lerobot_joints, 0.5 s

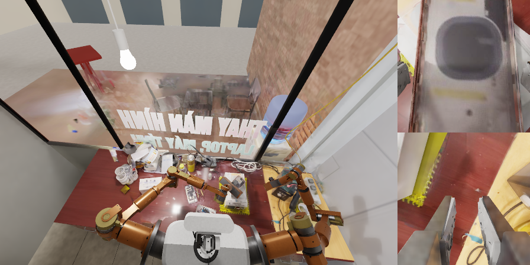R joints 118 -48 -81 -119 69 127 23, 357 -471 252, 16 6 -99, 34 -94 0, 14. L joints 10 113 -8 -77 -41 75 -72, 364 -220 218, 41 -39 -83, -69 -72 0, 74. Camera -105 32 1312, 67 3 -74, 5 -100 1
{"right_j1.pos": 118.5, "right_j2.pos": -48.2, "right_j3.pos": -81.0, "right_j4.pos": -118.6, "right_j5.pos": 68.5, "right_j6.pos": 126.9, "right_j7.pos": 22.6, "right_grip.pos": 17, "left_j1.pos": 9.9, "left_j2.pos": 112.8, "left_j3.pos": -7.8, "left_j4.pos": -77.1, "left_j5.pos": -41.3, "left_j6.pos": 75.0, "left_j7.pos": -71.8, "left_grip.pos": 88}

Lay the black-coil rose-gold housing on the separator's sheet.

{"right_j1.pos": 118.5, "right_j2.pos": -48.2, "right_j3.pos": -81.0, "right_j4.pos": -118.6, "right_j5.pos": 68.5, "right_j6.pos": 126.9, "right_j7.pos": 22.6, "right_grip.pos": 16, "left_j1.pos": 8.9, "left_j2.pos": 113.0, "left_j3.pos": -7.0, "left_j4.pos": -76.1, "left_j5.pos": -42.1, "left_j6.pos": 73.0, "left_j7.pos": -71.5, "left_grip.pos": 74}
